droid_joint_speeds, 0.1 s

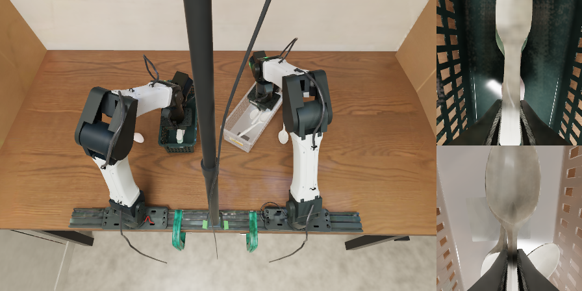R joints 15 125 92 -53 6 47, 417 -173 31, 10 -10 -99, -57 -82 3, 10. L joints -22 103 64 -42 -4 -22, 327 138 39, 17 2 -99, 2 -100 -1, 18. Camera -182 -16 838, 48 1 -88, 1 -100 -1

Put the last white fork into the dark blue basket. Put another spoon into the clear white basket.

[0.00, 0.00, 0.01, 0.00, 0.00, 0.00, 1.00, 0.00, 0.00, 0.00, 0.00, 0.00, 0.00, 1.00]
